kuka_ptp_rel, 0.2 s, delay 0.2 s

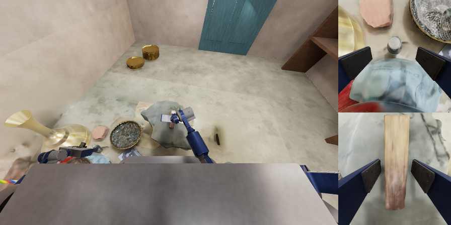R joints -79 120 75 -74 -37 64 29, 565 -32 276, 53 1 -85, -8 -99 -6, 57. L joints -64 -62 85 -93 -35 44 13, 393 591 126, 43 -4 -90, -12 -99 -1, 85. Torso joints 55. Base. Camera 120 -1 973, 59 -1 -81, 0 -100 1

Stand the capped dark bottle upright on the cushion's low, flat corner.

R: PTP_REL {A1 0.00, A2 0.42, A3 -0.51, A4 -1.90, A5 0.00, A6 1.70, A7 -0.78}
R: GRIP(57.9)
L: PTP_REL {A1 -1.91, A2 -0.40, A3 1.28, A4 3.39, A5 -0.16, A6 -1.62, A7 0.97}
L: GRIP(86.0)
